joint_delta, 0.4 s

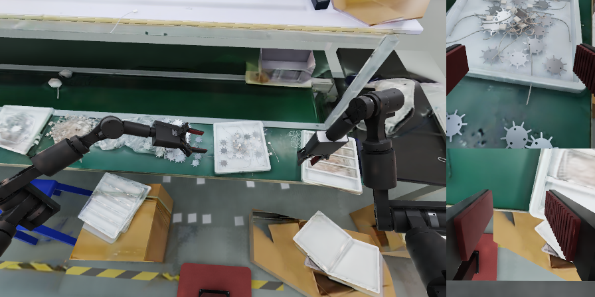R joints -55 61 106 -93 38 126 15, 548 -357 129, 8 0 -100, 8 -100 0, 46. L joints 35 64 -51 -67 -94 45 44, 618 64 125, 21 -80 -56, -97 -25 0, 84. Camera 164 -44 862, 50 3 -86, 6 -100 0

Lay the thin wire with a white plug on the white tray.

R644552404715414353448502 L508484487485490513503501
